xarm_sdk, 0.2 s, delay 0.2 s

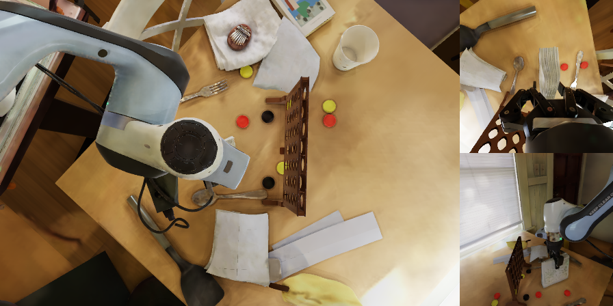R 559 82 132, -3 -1 -100, -72 70 2, 57. Camera 626 81 921, -2 4 -100, 91 42 0
arm.set_servo_cartesian([558.6, 82.5, 132.4, 179.1, -1.3, -134.1])
arm.set_gripper_position(548)

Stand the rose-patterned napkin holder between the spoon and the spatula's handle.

arm.set_servo_cartesian([557.3, 82.1, 130.3, 179.9, -0.1, -134.1])
arm.set_gripper_position(2)
